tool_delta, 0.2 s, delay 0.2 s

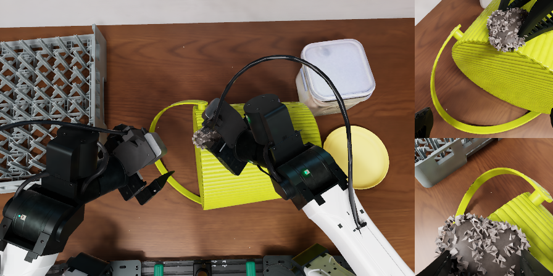R 12 619 208, -63 68 39, 56 4 83, 44. L -101 595 166, 60 63 49, 56 10 -82, 91. Camera 885, 0 95 32, 100 0 0

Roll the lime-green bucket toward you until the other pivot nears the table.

R460537471494501508493 L500500500500500500500
